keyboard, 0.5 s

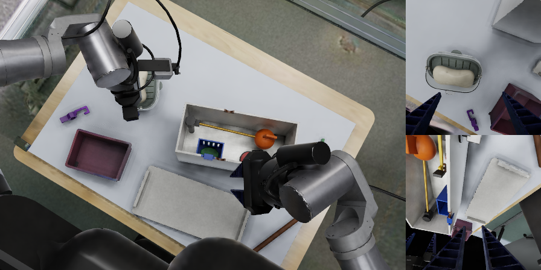R 68 929 81, -35 93 10, 4 12 -99, 28. L -164 1005 306, 12 99 2, 16 0 -99, 103. Camera 1125, 0 98 20, 100 0 0

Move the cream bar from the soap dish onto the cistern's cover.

R> a19 r1 w31 k2 e7 j4 L> a2 f5 w25 e6
